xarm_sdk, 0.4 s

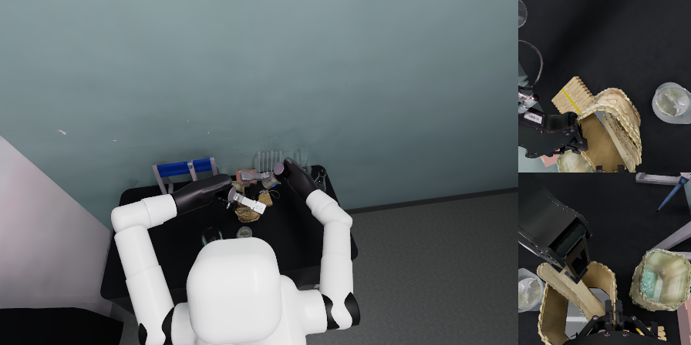R 562 -8 168, 1 69 -73, 99 8 9, 3. L 507 31 211, 33 -18 -93, -81 46 -37, 18. Camera -111 -24 1213, 62 -4 -79, -8 -100 -1
right.set_servo_cartesian([562.1, -7.5, 168.2, 173.2, -43.1, 99.1])
right.set_gripper_position(40)
left.set_servo_cartesian([506.8, 31.1, 210.6, -158.1, 0.3, -119.6])
left.set_gripper_position(223)

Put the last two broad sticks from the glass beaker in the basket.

right.set_servo_cartesian([562.0, -7.5, 168.3, 173.2, -43.0, 99.1])
right.set_gripper_position(0)
left.set_servo_cartesian([493.0, 51.6, 239.9, -157.5, -0.9, -117.7])
left.set_gripper_position(226)
